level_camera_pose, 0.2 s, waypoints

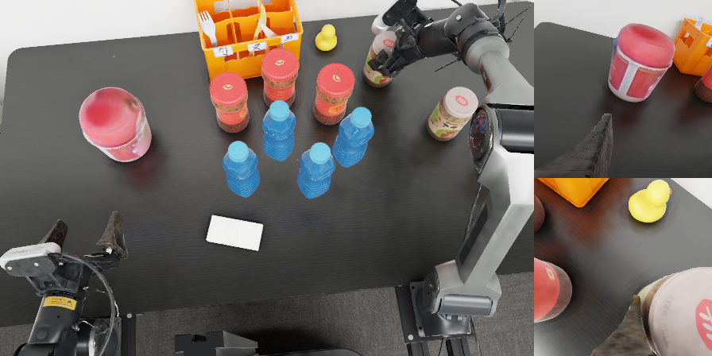R 223 816 554, -39 84 37, 67 -1 74, 64. L -304 753 189, 4 32 95, 96 -28 5, 100. Camera 895, -1 94 34, 100 1 0
R556704389461584537567499574064 L424688297504532595596472505100

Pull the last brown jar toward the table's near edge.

R556704388461585536567499574048
